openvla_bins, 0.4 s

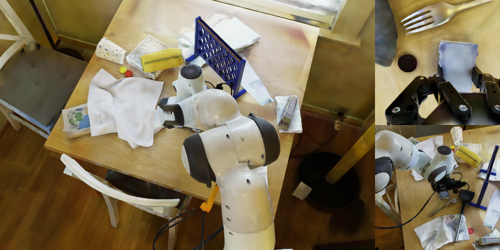R 13 -9 1514, 1 46 89, -29 85 -44, 44. Camera 1367, 0 -45 -89

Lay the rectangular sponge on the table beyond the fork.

128 128 128 128 128 128 13
